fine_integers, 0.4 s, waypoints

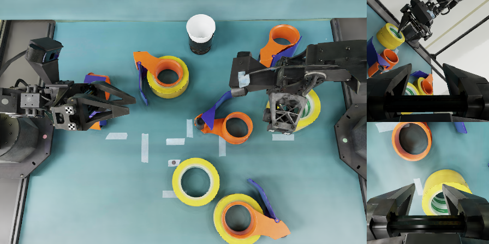R 57 -186 125, 0 2 -100, 98 -19 0, 43. L 27 127 234, -1 -100 -1, -63 0 77, 50. Camera -135 -4 679, 28 4 -96, 1 -100 -4
5737,-18584,12528,-24141,-19898,-201,4285,2664,12679,23447,15089,-5473,5285,4984

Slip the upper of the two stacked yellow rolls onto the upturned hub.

4197,-23403,13328,-25222,-18625,-26,4362,2667,12681,23461,15042,-5436,5287,5034
